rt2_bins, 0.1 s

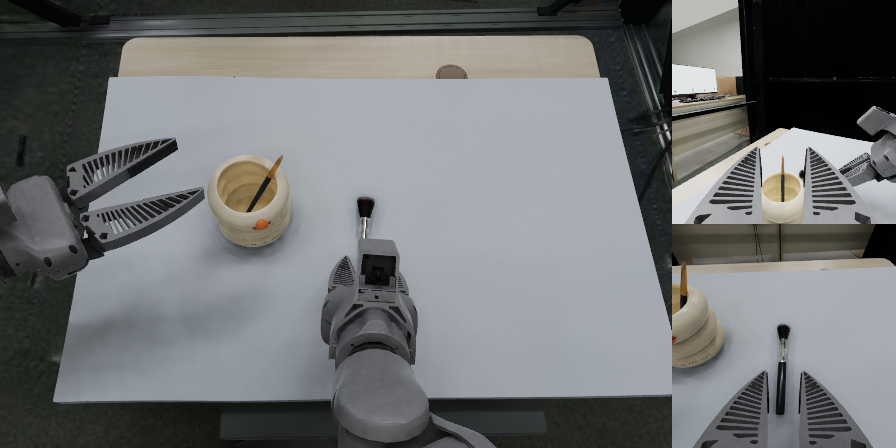R 500 -45 40, 64 -5 -76, -8 -100 0, 42. L 554 167 205, 49 -86 -14, -87 -50 0, 59. Camera 268 15 738, 39 -3 -92, -2 -100 2

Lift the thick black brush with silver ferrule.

0 128 131 126 128 131 126 167 129 127 130 128 127 128 128
